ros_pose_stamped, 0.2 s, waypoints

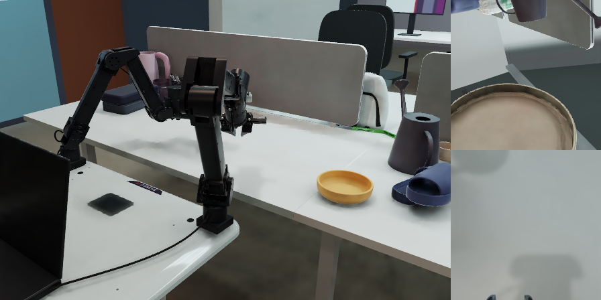R 286 -170 135, 58 32 -75, 48 -88 0, 20. L 417 -6 132, 34 -94 1, 92 34 20, 60. Camera -687 -853 575, 74 56 -39, 60 -80 0
right_pose: {position: {x: 0.2862, y: -0.1696, z: 0.1345}, orientation: {x: -0.907, y: -0.231, z: -0.340, w: 0.088}}
right_gripper: {position: 0.0199}
left_pose: {position: {x: 0.4168, y: -0.0063, z: 0.1322}, orientation: {x: 0.460, y: 0.533, z: -0.347, w: 0.620}}
left_gripper: {position: 0.0603}

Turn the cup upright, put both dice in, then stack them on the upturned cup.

right_pose: {position: {x: 0.2863, y: -0.1699, z: 0.1348}, orientation: {x: -0.907, y: -0.231, z: -0.341, w: 0.088}}
left_pose: {position: {x: 0.4137, y: -0.0038, z: 0.1375}, orientation: {x: 0.411, y: 0.559, z: -0.392, w: 0.604}}
left_gripper: {position: 0.0581}
